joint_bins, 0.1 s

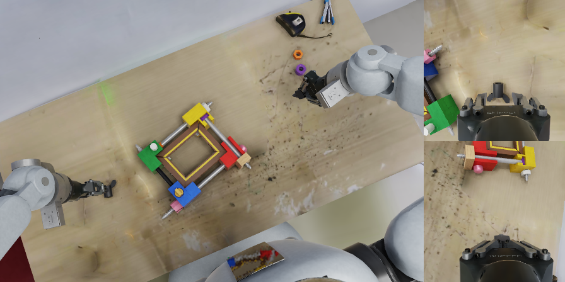R joints -7 10 -62 109 0 -9 -39, 392 -317 139, 28 27 -92, 92 19 34, 0. L joints -18 -30 101 -94 60 -39 11, 381 276 64, -5 -24 -97, 22 94 -25, 50. Camera 145 41 1239, 20 -9 -98, -42 -91 0

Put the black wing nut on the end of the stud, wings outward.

128 128 128 128 128 128 128 0 130 127 128 128 127 131 131 125
